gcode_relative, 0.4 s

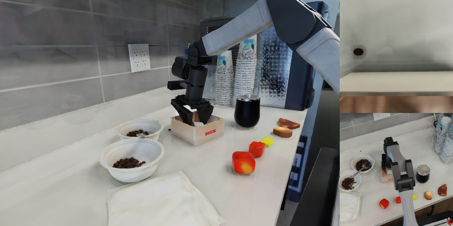R 461 -14 28, 22 0 -98, -23 -97 -6, 62. Camera 103 481 280, 66 -68 -31, -72 -69 -4

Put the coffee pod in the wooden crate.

G91 G1 X11.6 Y0.6 Z55.9 A-0.3 B-7.2 C0.0 S60.9
